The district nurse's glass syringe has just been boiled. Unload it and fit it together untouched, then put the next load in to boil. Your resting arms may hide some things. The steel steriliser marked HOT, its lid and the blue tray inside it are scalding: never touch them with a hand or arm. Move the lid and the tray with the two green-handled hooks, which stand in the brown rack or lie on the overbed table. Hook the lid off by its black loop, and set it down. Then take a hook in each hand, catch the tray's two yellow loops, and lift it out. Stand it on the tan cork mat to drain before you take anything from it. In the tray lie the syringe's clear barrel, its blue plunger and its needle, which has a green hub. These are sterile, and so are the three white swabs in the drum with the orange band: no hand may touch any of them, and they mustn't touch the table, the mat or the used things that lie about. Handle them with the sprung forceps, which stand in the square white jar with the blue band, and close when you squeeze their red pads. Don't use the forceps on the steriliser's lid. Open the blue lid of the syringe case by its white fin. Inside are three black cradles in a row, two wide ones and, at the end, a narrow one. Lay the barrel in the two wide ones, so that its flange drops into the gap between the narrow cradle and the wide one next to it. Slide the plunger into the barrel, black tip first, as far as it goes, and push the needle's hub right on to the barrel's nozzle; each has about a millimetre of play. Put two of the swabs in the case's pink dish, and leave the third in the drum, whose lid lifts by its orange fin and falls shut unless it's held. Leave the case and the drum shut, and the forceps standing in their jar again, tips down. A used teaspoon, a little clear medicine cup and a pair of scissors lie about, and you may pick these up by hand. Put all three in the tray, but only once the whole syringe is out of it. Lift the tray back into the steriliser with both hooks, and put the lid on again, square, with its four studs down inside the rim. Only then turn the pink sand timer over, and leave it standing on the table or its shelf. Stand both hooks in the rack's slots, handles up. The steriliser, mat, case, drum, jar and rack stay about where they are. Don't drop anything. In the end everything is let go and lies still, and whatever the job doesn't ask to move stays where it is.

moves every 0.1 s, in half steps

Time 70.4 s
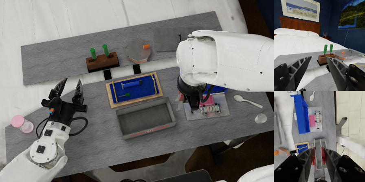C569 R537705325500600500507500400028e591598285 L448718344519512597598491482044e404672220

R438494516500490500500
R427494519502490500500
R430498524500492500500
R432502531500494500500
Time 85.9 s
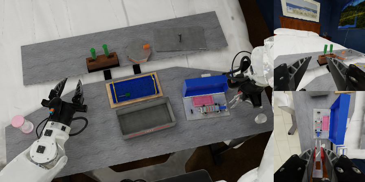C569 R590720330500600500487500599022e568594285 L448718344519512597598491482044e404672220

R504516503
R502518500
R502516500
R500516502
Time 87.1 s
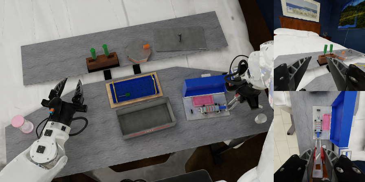C569 R590726330500600500487500599022e569597289 L448718344519512597598491482044e404672220

hold
R500500500500500500493
R500500498500500500494
R500500500500500500494
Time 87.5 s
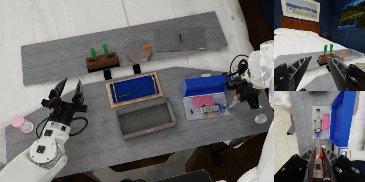C569 R590726330500600500487500599020e569597289 L448718344519512597598491482044e404672220

R500500500500500500494
R492500498500500500504
R486500497
R482500496
R482500498
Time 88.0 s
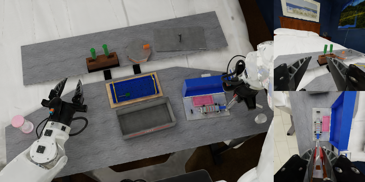C569 R588726330499600500487500599020e568597289 L448718344519512597598491482044e404672220

R482498498
R482498496
R496500497
R504504499
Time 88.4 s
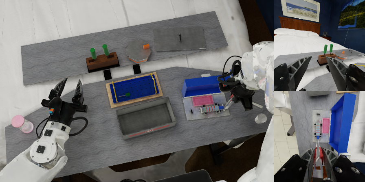C569 R586726330500600500487500599020e567597288 L448718344519512597598491482044e404672220

R512506500
R514506503
R509502504500502500514
R506502501
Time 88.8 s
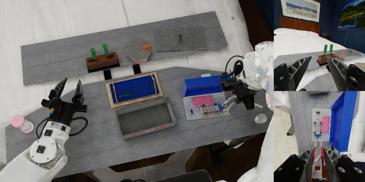C569 R587727330500600500487500599029e567597289 L448718344519512597598491482044e404672220

R504502499500500500494
R504500501500500498487
R502500500500500500492
hold
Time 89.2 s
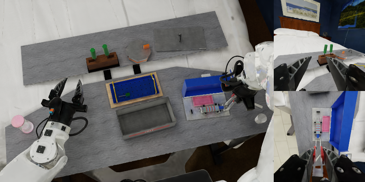C569 R588727330500600500487500599023e568597289 L448718344519512597598491482044e404672220

hold
hold
R500500500500500500504
hold
hold
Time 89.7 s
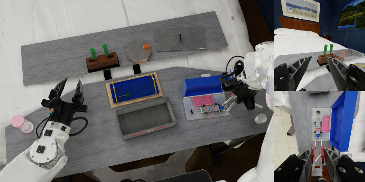C569 R588727330500600500487500599027e568597289 L448718344519512597598491482044e404672220

hold
hold
hold
R500468500
R500436500
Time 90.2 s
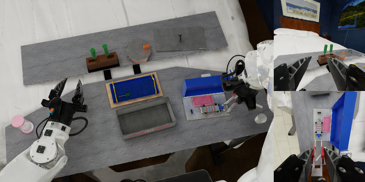C569 R588723329500600499487501599027e567596287 L448718344519512597598491482044e404672220

R497422505502498498500
R493424505
R467440499504496501500e495472446
R445454499e490478451
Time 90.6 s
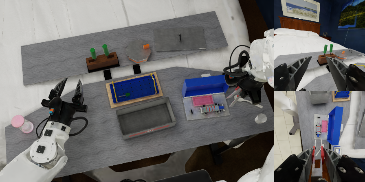C569 R584710329500600500485500599027e566590277 L448718344519512597598491482044e404672220

R450474496
R450486496
R437494491500498498500
R425494488
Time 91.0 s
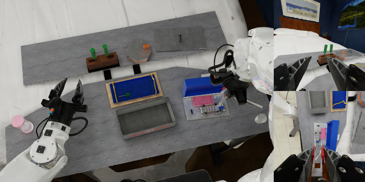C569 R572707328500600501485499599027e562588272 L448718344519512597598491482044e404672220

R449496491
R451496492e490498488
R437496489498498500500e489498485
R423494488
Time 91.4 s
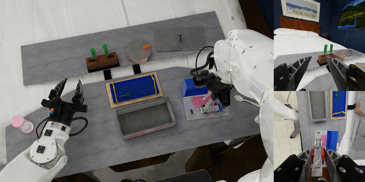C569 R560707326500600500484500599027e558588269 L448718344519512597598491482044e404672220

R450494496
R450494496502496498500
R436494493
R424494490e493500493
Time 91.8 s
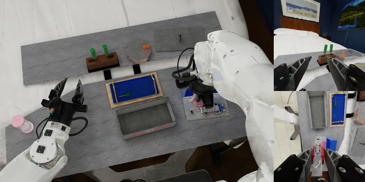C569 R549706325500600500483500599027e554588267 L448718344519512597598491482044e404672220

R450496496e508498500
R445496499500496502500
R434496503
R424496503
